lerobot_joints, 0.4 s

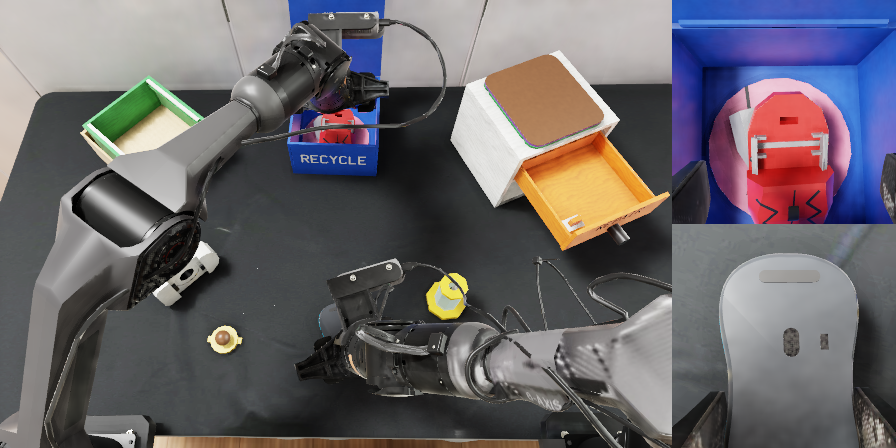R joints 71 103 -48 -25 27 74, 146 -3 46, 24 19 -95, 33 -94 -10, 54. L joints -36 134 -119 17 53 -40, 500 17 131, 49 -7 -87, -5 -100 5, 75. Camera -1 -5 718, 44 3 -90, 0 -100 -3
{"right_j1.pos": 71.1, "right_j2.pos": 103.4, "right_j3.pos": -47.6, "right_j4.pos": -25.1, "right_j5.pos": 27.4, "right_j6.pos": 73.5, "right_grip.pos": 54, "left_j1.pos": -36.0, "left_j2.pos": 134.1, "left_j3.pos": -118.9, "left_j4.pos": 16.9, "left_j5.pos": 53.4, "left_j6.pos": -40.3, "left_grip.pos": 75}

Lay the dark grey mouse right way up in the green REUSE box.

{"right_j1.pos": 67.0, "right_j2.pos": 96.2, "right_j3.pos": -52.6, "right_j4.pos": -13.7, "right_j5.pos": 36.1, "right_j6.pos": 64.2, "right_grip.pos": 44, "left_j1.pos": -32.2, "left_j2.pos": 128.1, "left_j3.pos": -113.0, "left_j4.pos": 4.4, "left_j5.pos": 52.8, "left_j6.pos": -38.6, "left_grip.pos": 75}
